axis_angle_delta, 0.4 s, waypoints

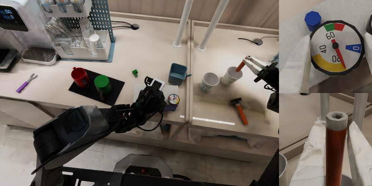R 567 -395 194, 71 71 4, 71 -71 -1, 19. L 378 -13 153, 73 -32 -60, -42 -91 -2, 50. Camera 69 30 762, 45 4 -89, 10 -100 0

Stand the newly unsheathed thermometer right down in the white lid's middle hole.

right position: 0.1 -0.2 -5.2; rotation: -0.23 -0.44 0.87 2.3; gripper: 0.0
left position: -0.1 0.0 -3.4; rotation: 0.90 0.34 -0.27 0.6; gripper: 0.9
